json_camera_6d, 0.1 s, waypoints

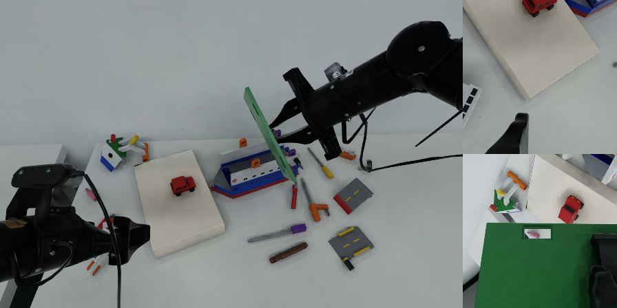R 78 -37 478, -62 32 72, 47 88 2, 18. L -169 111 411, 34 11 93, 94 -4 -34, 95. Camera 585, -3 -68 -73
{"right": {"position": [0.078, -0.037, 0.478], "rotation": [0.627, -0.346, 0.698, 0.469, 0.883, 0.017], "gripper": 0.018}, "left": {"position": [-0.169, 0.111, 0.411], "rotation": [0.005, -0.993, 0.120, 0.941, -0.036, -0.336], "gripper": 0.095}}

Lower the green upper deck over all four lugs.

{"right": {"position": [0.079, -0.037, 0.491], "rotation": [0.599, -0.451, 0.662, 0.547, 0.834, 0.074], "gripper": 0.000}, "left": {"position": [-0.187, 0.124, 0.419], "rotation": [0.027, -0.993, 0.114, 0.966, -0.003, -0.257], "gripper": 0.095}}
